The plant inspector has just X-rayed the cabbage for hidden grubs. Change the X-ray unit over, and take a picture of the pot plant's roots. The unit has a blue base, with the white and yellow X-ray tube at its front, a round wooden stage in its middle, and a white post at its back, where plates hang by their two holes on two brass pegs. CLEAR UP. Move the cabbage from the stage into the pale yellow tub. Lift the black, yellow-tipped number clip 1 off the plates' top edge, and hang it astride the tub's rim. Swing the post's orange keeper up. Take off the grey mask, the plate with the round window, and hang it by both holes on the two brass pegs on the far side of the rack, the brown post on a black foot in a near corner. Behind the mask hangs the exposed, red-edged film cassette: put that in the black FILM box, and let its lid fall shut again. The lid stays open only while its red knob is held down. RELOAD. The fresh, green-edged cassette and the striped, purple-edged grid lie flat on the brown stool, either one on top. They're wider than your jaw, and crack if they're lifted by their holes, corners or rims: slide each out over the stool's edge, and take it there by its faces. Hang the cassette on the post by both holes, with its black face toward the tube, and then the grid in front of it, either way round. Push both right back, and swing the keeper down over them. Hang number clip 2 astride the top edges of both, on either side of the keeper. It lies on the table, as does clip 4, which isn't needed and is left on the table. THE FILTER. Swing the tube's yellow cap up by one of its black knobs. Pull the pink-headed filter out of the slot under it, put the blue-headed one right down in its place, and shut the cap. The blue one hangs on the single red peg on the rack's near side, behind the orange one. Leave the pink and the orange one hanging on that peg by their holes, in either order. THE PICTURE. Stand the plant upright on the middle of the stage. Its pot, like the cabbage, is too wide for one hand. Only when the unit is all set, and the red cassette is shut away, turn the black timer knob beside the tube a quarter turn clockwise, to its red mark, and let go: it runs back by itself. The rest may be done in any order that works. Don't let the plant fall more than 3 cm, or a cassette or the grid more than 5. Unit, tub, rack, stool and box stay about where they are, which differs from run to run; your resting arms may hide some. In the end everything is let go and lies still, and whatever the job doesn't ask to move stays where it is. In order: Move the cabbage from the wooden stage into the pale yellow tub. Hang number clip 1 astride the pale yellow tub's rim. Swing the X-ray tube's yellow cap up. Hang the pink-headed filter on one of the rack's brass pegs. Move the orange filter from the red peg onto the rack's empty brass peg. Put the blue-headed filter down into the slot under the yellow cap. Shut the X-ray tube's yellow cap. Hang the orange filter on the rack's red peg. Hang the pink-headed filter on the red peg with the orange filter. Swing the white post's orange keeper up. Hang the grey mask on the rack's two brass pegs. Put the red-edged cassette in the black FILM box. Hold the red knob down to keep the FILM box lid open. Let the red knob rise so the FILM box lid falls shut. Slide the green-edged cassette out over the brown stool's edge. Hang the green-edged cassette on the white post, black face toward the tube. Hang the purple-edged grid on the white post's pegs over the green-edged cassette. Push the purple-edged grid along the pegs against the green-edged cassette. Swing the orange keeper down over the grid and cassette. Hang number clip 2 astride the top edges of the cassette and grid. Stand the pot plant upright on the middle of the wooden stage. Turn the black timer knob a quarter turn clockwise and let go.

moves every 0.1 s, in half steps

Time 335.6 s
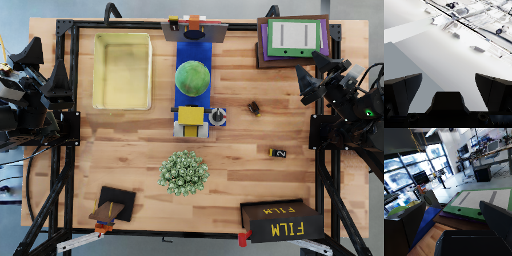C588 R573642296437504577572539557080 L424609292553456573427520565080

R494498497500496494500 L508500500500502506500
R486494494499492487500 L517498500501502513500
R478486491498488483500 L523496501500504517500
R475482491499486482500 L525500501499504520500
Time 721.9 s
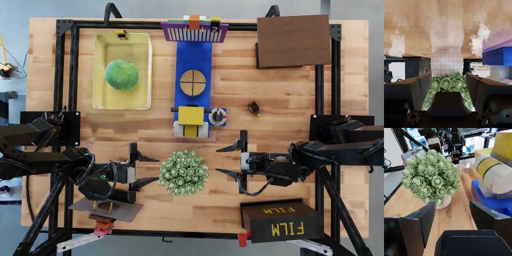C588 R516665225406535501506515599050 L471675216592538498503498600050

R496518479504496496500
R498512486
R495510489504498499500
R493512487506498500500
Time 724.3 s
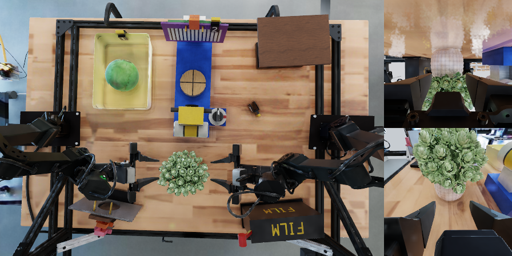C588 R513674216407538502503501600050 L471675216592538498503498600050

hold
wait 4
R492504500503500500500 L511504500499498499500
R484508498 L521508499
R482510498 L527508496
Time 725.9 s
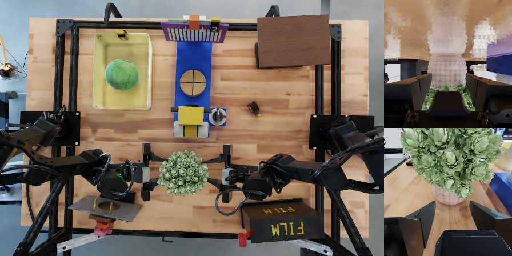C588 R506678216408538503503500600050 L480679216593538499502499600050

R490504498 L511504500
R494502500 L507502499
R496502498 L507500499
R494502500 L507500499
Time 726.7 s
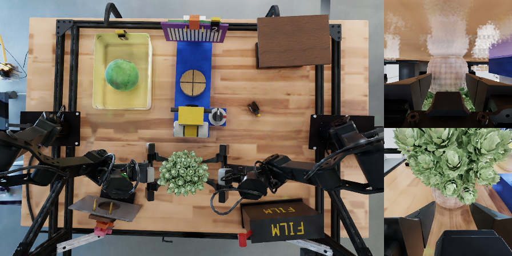C588 R503679215408538503503500600050 L483680216593538499502499600050

R493502498 L508502500
R494500500 L507500499
R492498500 L507500499
R492500500 L507500499
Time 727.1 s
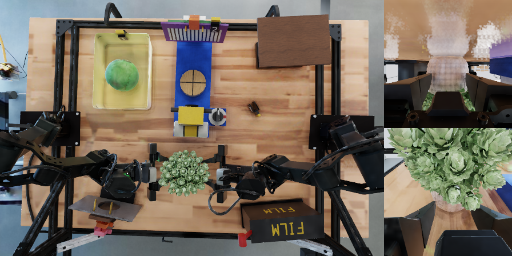C588 R502679215408538503504500600050 L485680216593538499502499600050

R493500501 L507498499
R493500501 L507498499
R494500500 L507500499
R494498500 L504500499
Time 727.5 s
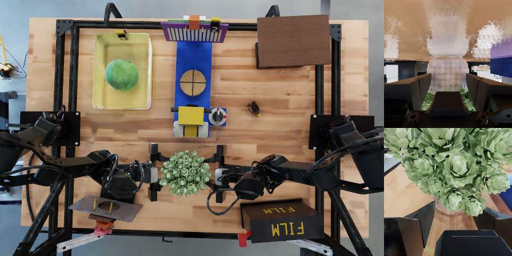C588 R501679215408538503503500600051 L486680215592538499502499600051

R494496500 L506498500
R496498501 L506496500
R496498501 L504498502
R496498501 L504498502
R496498501 L504498502
R496498501 L504498502
R496498501
R496498501 L504498502
R496498501 L504498499
R496496501 L504498502
R496498501
R496498501 L504498502
R496486501 L504486502
R496474501 L504474502
R497476500 L503476500
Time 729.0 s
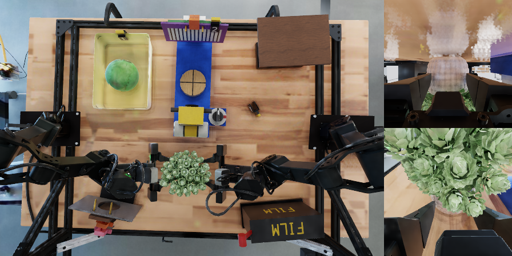C588 R501678215408539503503499600051 L486679216592540499502498600051

R496472498 L503472500
R497468500 L503468500
R497462500 L503464500
R497464500 L504464499
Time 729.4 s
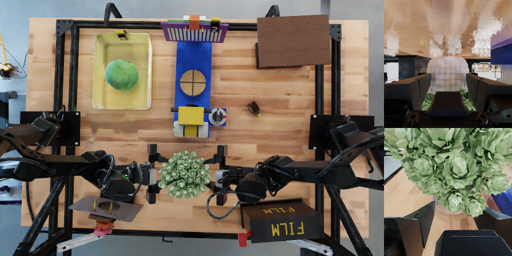C588 R501672215408539503503499600051 L486673215592539498502498600051

R496472498 L504474499
R496472498 L504472499
R496468501 L503466500
R496462501 L503462500
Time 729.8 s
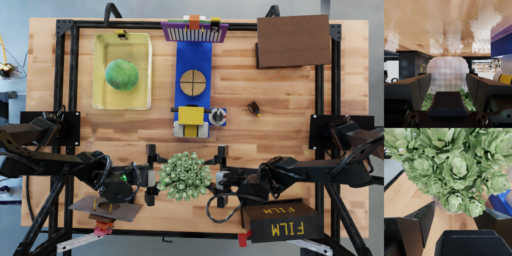C588 R501668215408540503503499600051 L486669215592540498503498600051

R497462500 L504462499
R496462498 L504462499499500496500
R497462500 L503464500
R497462500 L504464502
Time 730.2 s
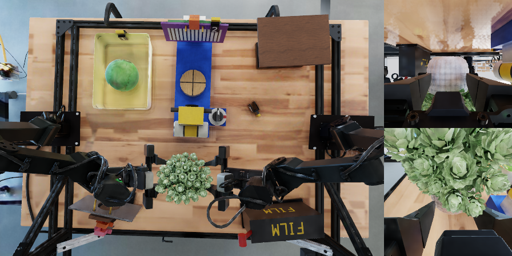C588 R501662215408540503503499600051 L486663215592539498503498600051

R496464501 L504460502
R497464500 L503462500
R497460500 L503462500
R497462500 L503462500
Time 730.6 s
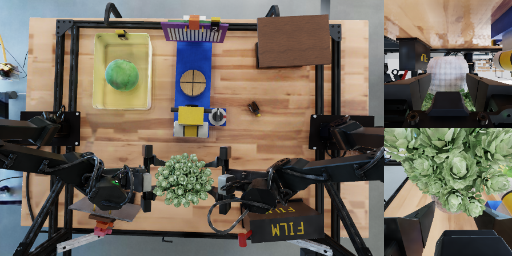C588 R501656215408540503503499600051 L486657215592539498503498600051

R496464501 L504462502
R497464500 L503462500
R496462501 L503462500
R496462501 L503462500
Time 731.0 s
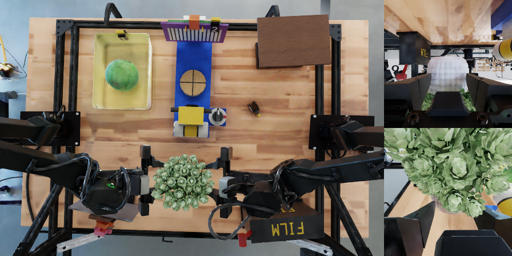C588 R501650215408540503503499600051 L486651215592539498503498600052

R496460501 L504462502
R496460501 L503462503
R496462501 L504462502
R496464507 L504464507
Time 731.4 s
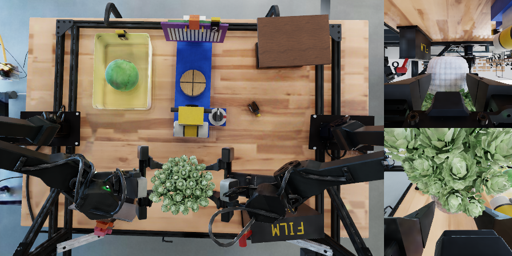C588 R501644215408540503503499600051 L486645215592539498503498600052

R498464513 L504464513
R498464516 L505464517
R497464517 L504462516
R495464515 L504466516
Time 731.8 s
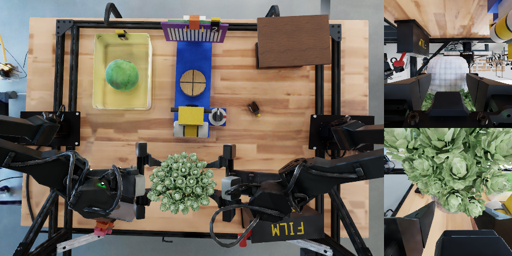C588 R501639218408540503503500600051 L486640218592539498503498600052

R497468514 L505468514
R498478521 L505476520
R499484528 L505482528
R499486531 L505484531
